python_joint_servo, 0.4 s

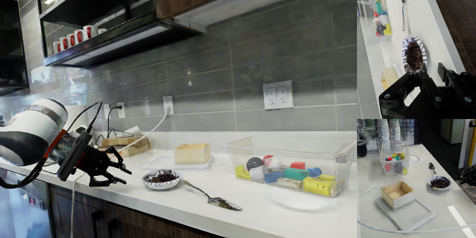R joints 111 58 -84 -157 -52 185 38, 467 61 55, 64 -51 -57, -48 31 -82, 30. Camera 16 -514 266, 79 61 -6, 60 -79 -9
arm.servo_j([1.944, 1.007, -1.462, -2.742, -0.911, 3.222, 0.670])
arm.gripper.move(0.030)

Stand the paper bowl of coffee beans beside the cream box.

arm.servo_j([1.941, 1.036, -1.460, -2.713, -0.879, 3.253, 0.684])
arm.gripper.move(0.029)
